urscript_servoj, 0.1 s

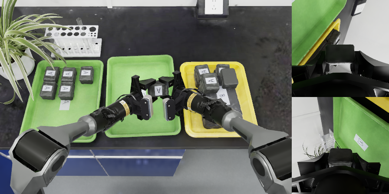R joints 22 107 -56 -58 -28 -29, 421 -44 141, 61 65 -45, -52 -11 -85, 53. L joints -30 111 -54 28 -36 45, 412 -4 142, 66 -68 -31, 51 11 85, 53. Camera -25 6 896, 48 1 -88, 2 -100 -1
servoj([0.3771, 1.8743, -0.9821, -1.0170, -0.4828, -0.5084]) # right
rq_move(98) # right
servoj([-0.5191, 1.9406, -0.9423, 0.4812, -0.6233, 0.7921]) # left
rq_move(97) # left

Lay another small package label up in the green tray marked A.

rq_move(202) # right
servoj([-0.5192, 1.9402, -0.9425, 0.4812, -0.6224, 0.7921]) # left
rq_move(218) # left
